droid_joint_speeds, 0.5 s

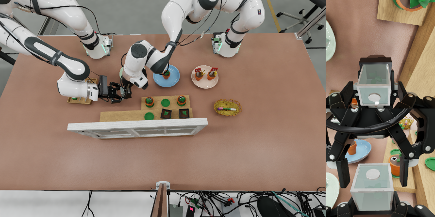R joints -58 50 71 -139 21 153 -114, 431 -232 117, -16 81 -56, 98 19 0, 61. L joints 89 -72 -115 -61 -80 119 -131, 430 -227 154, 8 -41 -91, 98 19 0, 78. Camera 823 26 935, -33 -2 -94, 0 100 -2

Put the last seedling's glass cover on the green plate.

[0.00, 0.00, 0.00, 0.00, 0.00, 0.00, 0.00, 0.48, 0.01, 0.00, -0.01, 0.01, 0.00, 0.01, 0.00, 0.16]
